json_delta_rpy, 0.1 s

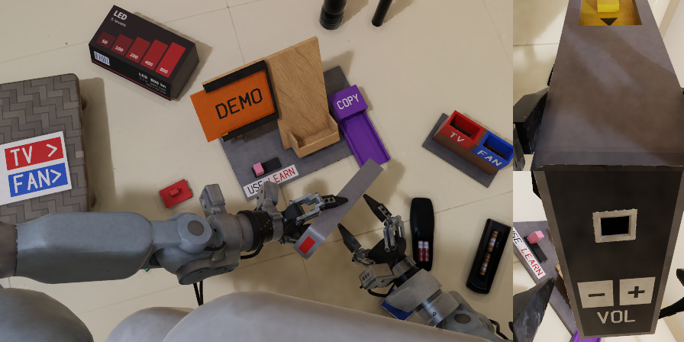R 315 -94 181, 67 73 -12, 44 -25 86, 101. L 299 -64 200, 41 -80 -44, 44 -25 86, 88. Camera 101 41 1190, 24 5 -97, 20 -98 0

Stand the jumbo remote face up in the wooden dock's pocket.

{"right": {"position": {"x": 4.9, "y": 5.6, "z": -1.2}}, "left": {"grip": 0.46}}
